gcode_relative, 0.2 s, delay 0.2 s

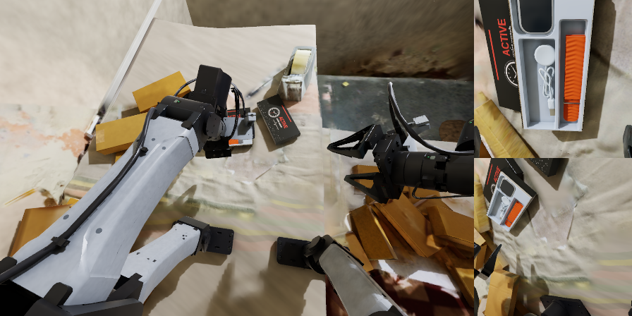R 208 -168 212, 30 59 -75, -44 -61 -66, 98. L 301 135 137, 43 6 -90, -88 -18 -43, 98. Camera 64 19 565, 35 12 -93, 13 -99 -8

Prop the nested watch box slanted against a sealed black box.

T1 G91 G1 X0.0 Y0.0 Z0.0 A0.0 B0.0 C0.0 S98.2
T2 G91 G1 X-0.6 Y-0.7 Z-0.3 A-0.4 B0.0 C0.0 S98.2
